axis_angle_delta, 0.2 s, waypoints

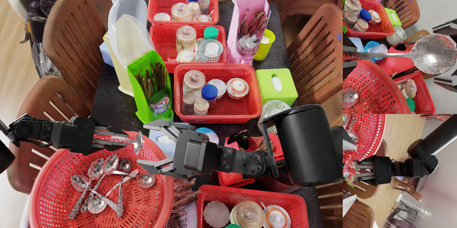R 350 23 383, 55 78 -30, 82 -44 37, 63. L 425 78 279, -17 -84 -51, -81 41 -41, 15. Camera 142 35 880, 46 -14 -88, -30 -95 0

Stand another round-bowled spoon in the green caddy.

right position: 0.8 1.2 -0.8; rotation: 0.47 0.35 -0.81 1.2; gripper: 5.1
left position: 0.0 0.0 0.0; gripper: 0.0
